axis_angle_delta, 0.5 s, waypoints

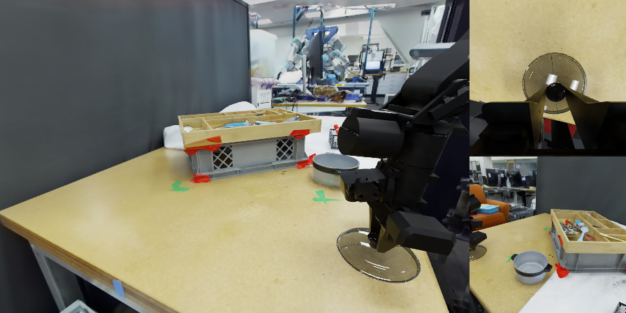R 249 189 29, 11 6 -99, 46 -89 -1, 27. Camera 234 578 298, 61 -72 -34, -77 -63 -3

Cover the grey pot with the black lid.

position: 7.9 -11.3 11.5; rotation: -0.01 0.02 -1.00 13.3; gripper: 0.0
